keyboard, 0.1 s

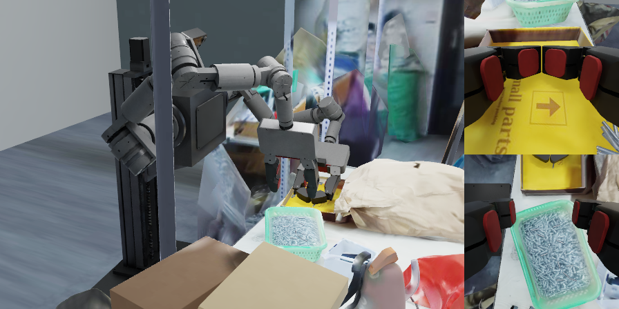R 205 733 1677, 16 89 42, 93 0 -37, 106. L 287 860 1837, -34 50 -80, -91 4 41, 1. Base. Head 0 30. Camera 884, 0 34 94, 100 0 0

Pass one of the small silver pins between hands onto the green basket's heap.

L> a2 s5 q1 x1
